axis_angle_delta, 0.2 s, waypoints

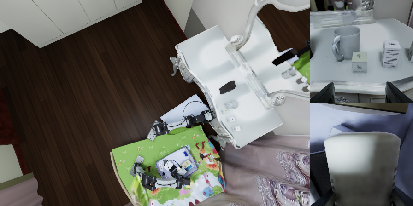R 360 -64 88, 3 6 -100, 93 -36 1, 53. L 391 546 306, 73 66 -17, 67 -74 0, 55. Camera 1 203 1585, -8 16 -98, 89 45 0

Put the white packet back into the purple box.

right position: -0.8 0.4 -1.5; rotation: 0.25 0.72 0.65 2.2; gripper: 5.2
left position: 0.0 0.0 0.0; rotation: 0.13 0.11 0.99 0.1; gripper: 5.5
